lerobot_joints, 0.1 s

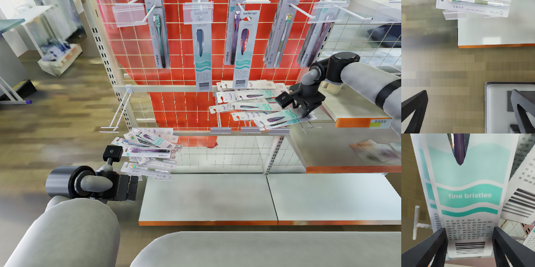R joints -50 30 -35 -57 -44 -13 -79, 632 -305 829, 7 -12 -99, 94 34 2, 45. L joints 34 34 29 -149 52 85 19, 360 309 755, 44 8 -89, 0 -100 -9, 89. Torso joints 701. Base. Camera 64 59 1296, 70 0 -72, 0 -100 0
{"right_j1.pos": -50.3, "right_j2.pos": 30.4, "right_j3.pos": -34.7, "right_j4.pos": -56.8, "right_j5.pos": -43.5, "right_j6.pos": -12.5, "right_j7.pos": -78.8, "right_grip.pos": 50, "left_j1.pos": 33.9, "left_j2.pos": 34.2, "left_j3.pos": 29.3, "left_j4.pos": -149.2, "left_j5.pos": 52.4, "left_j6.pos": 84.7, "left_j7.pos": 19.3, "left_grip.pos": 99, "t1.pos": 701.3, "forward.pos": 0.0, "left.pos": 0.0, "turn_left.pos": 0.0}

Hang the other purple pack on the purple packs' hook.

{"right_j1.pos": -50.4, "right_j2.pos": 30.6, "right_j3.pos": -34.8, "right_j4.pos": -57.1, "right_j5.pos": -43.3, "right_j6.pos": -12.3, "right_j7.pos": -78.9, "right_grip.pos": 46, "left_j1.pos": 33.9, "left_j2.pos": 34.2, "left_j3.pos": 29.3, "left_j4.pos": -149.2, "left_j5.pos": 52.4, "left_j6.pos": 84.7, "left_j7.pos": 19.3, "left_grip.pos": 99, "t1.pos": 701.3, "forward.pos": 0.0, "left.pos": 0.0, "turn_left.pos": 0.0}
